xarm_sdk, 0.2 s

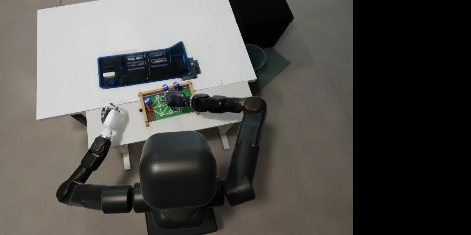R 475 9 128, 44 25 -86, -20 96 18, 53, tips -34 80 169, -36 151 179, -33 94 115, -52 95 113, -70 99 108. L 440 328 152, 88 43 -21, 47 -87 18, 35, tips 3 88 165, 5 145 178, 14 99 112, 32 102 111, 50 107 111. Camera 25 -5 1151, 31 -2 -95, -8 -100 -1
right.set_servo_cartesian([474.6, 8.6, 127.8, 168.4, 28.5, -173.7])
right.set_gripper_position(525)
right.move_thumb(-33.6, 80.2, 168.8)
right.move_index(-36.4, 150.8, 179.5)
right.move_middle(-33.1, 93.6, 115.2)
right.move_ring(-52.0, 94.9, 112.8)
right.move_little(-70.2, 98.6, 108.4)
left.set_servo_cartesian([439.8, 327.7, 152.3, 140.1, -74.0, 67.3])
left.set_gripper_position(348)
left.move_thumb(3.2, 87.8, 164.6)
left.move_index(5.3, 144.8, 177.6)
left.move_middle(13.6, 99.3, 111.5)
left.move_ring(32.1, 102.3, 110.8)
left.move_little(49.5, 107.1, 110.5)

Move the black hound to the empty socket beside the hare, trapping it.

right.set_servo_cartesian([469.1, -6.2, 147.8, 168.1, 29.9, -174.7])
right.set_gripper_position(582)
right.move_thumb(-33.5, 80.9, 168.7)
right.move_index(-36.4, 150.5, 179.5)
left.set_servo_cartesian([440.8, 320.4, 172.6, 143.0, -67.8, 64.5])
left.set_gripper_position(407)
left.move_index(5.3, 144.3, 177.5)
